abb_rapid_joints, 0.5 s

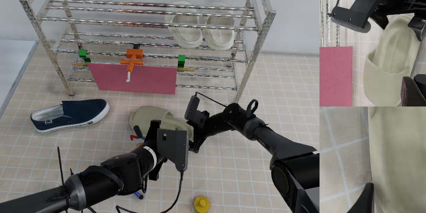R joints 17 126 -85 45 42 -87, 429 -48 19, 16 56 -82, 96 -27 1, 92. L joints -54 86 -60 43 32 13, 309 23 178, 66 -28 -69, -73 -1 -69, 15. Camera 10 11 764, 58 5 -81, 8 -100 0
T_ROB_R: MoveAbsJ [17.0,126.2,-85.0,45.1,42.1,-87.3], vmax, fine, tool0;
T_ROB_R: g_MoveTo 92.1;
T_ROB_L: MoveAbsJ [-54.3,86.2,-59.6,43.1,32.1,13.0], vmax, fine, tool0;
T_ROB_L: g_MoveTo 14.7;

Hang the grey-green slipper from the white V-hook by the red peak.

T_ROB_R: MoveAbsJ [16.9,126.9,-85.5,46.0,42.4,-88.0], vmax, fine, tool0;
T_ROB_R: g_MoveTo 50.9;
T_ROB_L: g_MoveTo 0.0;
